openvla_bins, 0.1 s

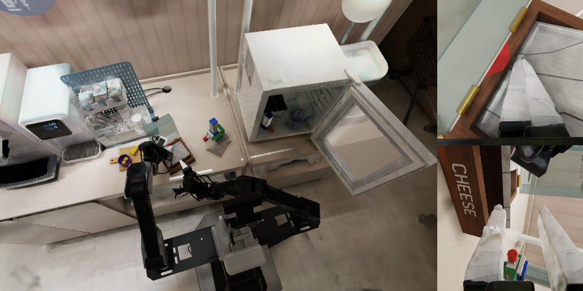R -176 93 1105, -51 -56 65, -18 -67 -72, 29. L -257 10 1207, 33 -38 86, 90 41 -17, 0. Camera 1136, 0 -43 -90

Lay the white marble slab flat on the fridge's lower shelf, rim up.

123 126 135 128 128 128 74 128 128 128 128 128 128 0
